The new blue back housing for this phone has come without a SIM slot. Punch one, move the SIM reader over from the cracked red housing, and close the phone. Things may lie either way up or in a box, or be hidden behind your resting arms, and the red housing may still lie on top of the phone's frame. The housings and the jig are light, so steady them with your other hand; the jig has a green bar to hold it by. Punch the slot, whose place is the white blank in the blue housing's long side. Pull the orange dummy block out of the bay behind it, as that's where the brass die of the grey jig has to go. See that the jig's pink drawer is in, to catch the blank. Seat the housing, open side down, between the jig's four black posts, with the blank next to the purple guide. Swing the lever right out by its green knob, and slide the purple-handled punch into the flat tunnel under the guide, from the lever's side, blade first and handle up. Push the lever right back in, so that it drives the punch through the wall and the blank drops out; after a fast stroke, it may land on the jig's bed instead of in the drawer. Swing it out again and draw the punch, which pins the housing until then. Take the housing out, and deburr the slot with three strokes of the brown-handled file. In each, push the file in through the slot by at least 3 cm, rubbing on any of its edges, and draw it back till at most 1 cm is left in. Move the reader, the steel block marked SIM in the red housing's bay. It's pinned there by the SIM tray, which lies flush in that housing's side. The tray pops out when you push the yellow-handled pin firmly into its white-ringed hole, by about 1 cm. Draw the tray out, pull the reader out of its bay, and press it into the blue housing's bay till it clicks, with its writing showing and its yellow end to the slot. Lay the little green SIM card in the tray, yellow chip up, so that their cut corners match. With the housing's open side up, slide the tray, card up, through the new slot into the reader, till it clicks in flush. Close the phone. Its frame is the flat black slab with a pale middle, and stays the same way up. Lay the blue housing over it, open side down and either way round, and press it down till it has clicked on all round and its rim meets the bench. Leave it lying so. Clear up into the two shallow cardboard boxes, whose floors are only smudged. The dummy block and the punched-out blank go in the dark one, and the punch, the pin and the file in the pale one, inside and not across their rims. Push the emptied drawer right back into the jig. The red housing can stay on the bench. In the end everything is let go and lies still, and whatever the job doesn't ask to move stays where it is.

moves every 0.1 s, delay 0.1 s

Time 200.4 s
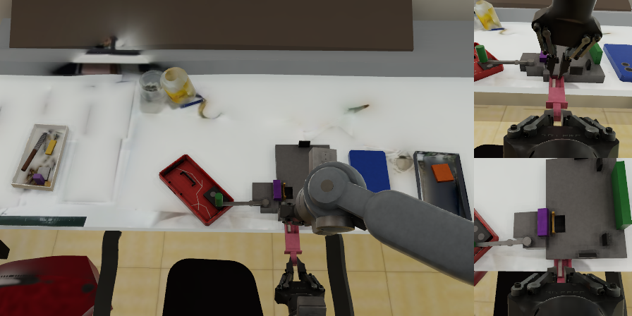C558 R522738360487595527599514497011e600643286 L523740342501553585600500499012e434684276

hold
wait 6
R500503500
R500505500
R500507500
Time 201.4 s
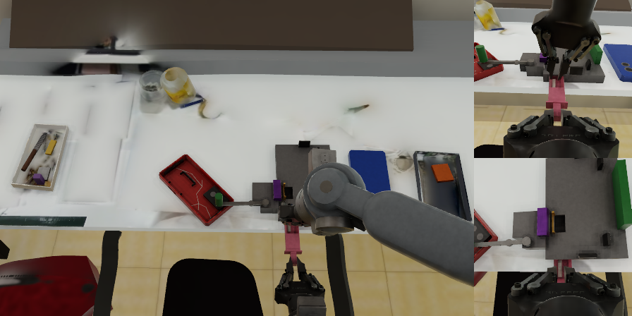C558 R522739360487595527599514497011e600643286 L523740342501553585600500499012e434684276

R500506500
R500505500e499493504
R499504500e499492504
hold
